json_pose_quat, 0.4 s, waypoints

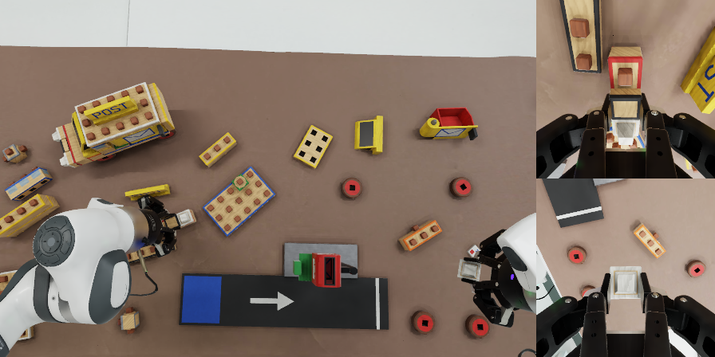R 386 -344 291, 0 -1 -100, 97 -23 0, 31. L 472 218 48, 10 -24 -97, 93 37 0, 31. Camera 450 10 878, 15 -2 -99, 0 -100 2
{"right": {"position": [0.386, -0.344, 0.291], "rotation": [0.002, 0.783, 0.622, -0.002], "gripper": 0.031}, "left": {"position": [0.472, 0.218, 0.048], "rotation": [0.109, 0.555, 0.821, -0.072], "gripper": 0.031}}

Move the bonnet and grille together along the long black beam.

{"right": {"gripper": 0.000}, "left": {"position": [0.475, 0.215, 0.044], "rotation": [0.108, 0.553, 0.823, -0.073], "gripper": 0.000}}
